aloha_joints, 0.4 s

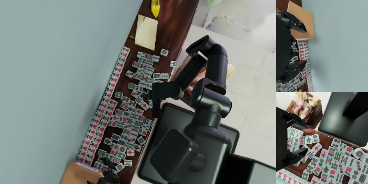R joints -14 -66 67 -139 44 50 70, 207 -236 55, 0 0 -100, 93 36 0, 58. L joints 20 15 19 -162 48 80 18, 375 224 268, 81 -12 -57, -14 -99 1, 82. Camera 231 -30 1489, 5 -14 -99, -93 -36 0
[0.355, 0.269, 0.328, -2.820, 0.830, 1.395, 0.323, 1.00, -0.248, -1.158, 1.175, -2.418, 0.772, 0.867, 1.215, 0.70]

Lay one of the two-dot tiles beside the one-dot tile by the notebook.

[0.355, 0.269, 0.328, -2.820, 0.830, 1.395, 0.323, 1.00, -0.255, -1.112, 1.200, -2.386, 0.810, 0.867, 1.229, 0.71]
